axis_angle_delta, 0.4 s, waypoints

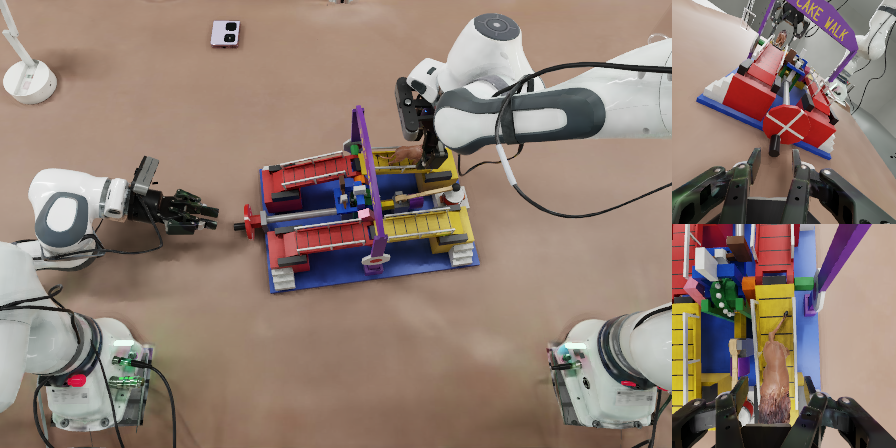R 408 -154 143, -6 18 -98, 99 14 -3, 66. L 282 302 61, -8 -93 -35, -85 -12 52, 38. Camera -94 15 1027, 35 1 -94, 1 -100 -1

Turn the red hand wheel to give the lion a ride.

right position: 0.0 -0.1 -0.1; rotation: -0.46 0.88 -0.10 0.4; gripper: 6.6
left position: 0.0 0.0 0.0; rotation: -0.82 -0.24 -0.52 0.1; gripper: 3.8
